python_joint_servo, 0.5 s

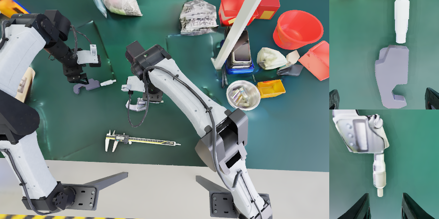R joints 40 143 136 -77 0 -48, 389 15 77, 8 7 -99, 100 -4 8, 33. L joints 1 138 129 -79 1 72, 475 313 85, 4 -2 -100, -95 -32 -3, 86. Camera 147 -50 624, 31 3 -95, 4 -100 -2
right.servo_j([0.701, 2.494, 2.375, -1.347, 0.006, -0.835])
right.gripper.move(0.033)
left.servo_j([0.017, 2.401, 2.246, -1.379, 0.021, 1.255])
left.gripper.move(0.086)

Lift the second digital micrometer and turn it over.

right.servo_j([0.701, 2.494, 2.376, -1.347, 0.004, -0.835])
right.gripper.move(0.034)
left.servo_j([0.020, 2.376, 1.977, -1.164, 0.021, 1.226])
